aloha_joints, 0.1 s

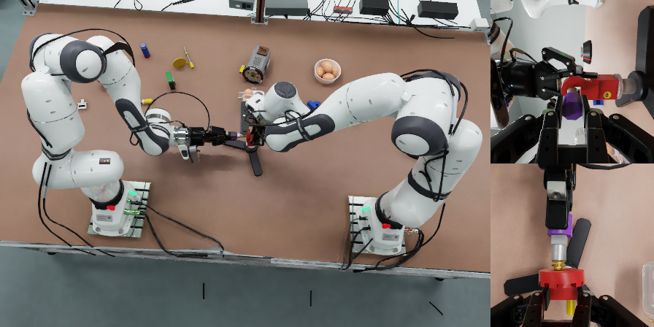R joints 49 16 13 -131 11 159 -44, 261 0 105, -2 26 -97, 100 9 1, 37. L joints 10 33 -40 -154 -122 106 -79, 248 80 139, 8 -100 0, 2 0 -100, 26. Camera -302 10 1276, 36 1 -93, 6 -100 1
[0.171, 0.574, -0.691, -2.694, -2.133, 1.852, -1.379, 0.30, 0.855, 0.282, 0.226, -2.294, 0.187, 2.771, -0.767, 0.41]

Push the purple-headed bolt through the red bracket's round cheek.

[0.151, 0.599, -0.689, -2.675, -2.163, 1.863, -1.359, 0.00, 0.851, 0.331, 0.229, -2.289, 0.192, 2.777, -0.783, 0.00]
